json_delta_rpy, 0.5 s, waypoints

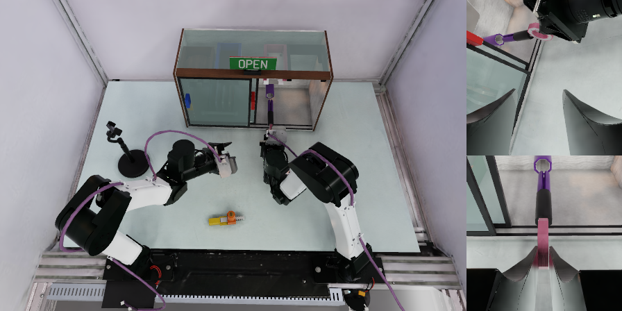R 434 -99 73, 100 -4 0, -4 -100 1, 10. L 328 38 141, 50 -84 -20, -71 -26 -66, 45. Camera -169 6 955, 51 2 -86, 2 -100 -2

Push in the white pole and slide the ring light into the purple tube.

{"right": {"position": {"x": 10.4, "y": 0.4, "z": 2.9}, "rotation": {"roll": 0.1, "pitch": -0.7, "yaw": 0.4}, "grip": 0.00}, "left": {"rotation": {"roll": 0.0, "pitch": 0.0, "yaw": 0.1}}}
